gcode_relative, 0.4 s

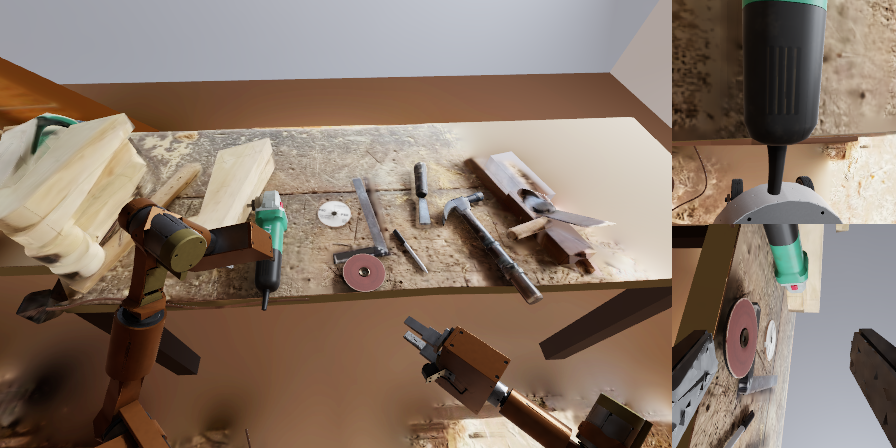R 455 -136 98, 68 71 -18, 13 13 98, 47. L 591 178 121, 34 -21 -92, 6 -97 24, 84. Base. Camera 256 1 682, 61 0 -79, 0 -100 0

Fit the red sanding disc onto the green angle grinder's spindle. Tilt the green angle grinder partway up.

T1 G91 G1 X0.0 Y0.0 Z0.0 A0.0 B0.0 C0.0 S46.2
M100 (base) 19.8 -0.1 0.0
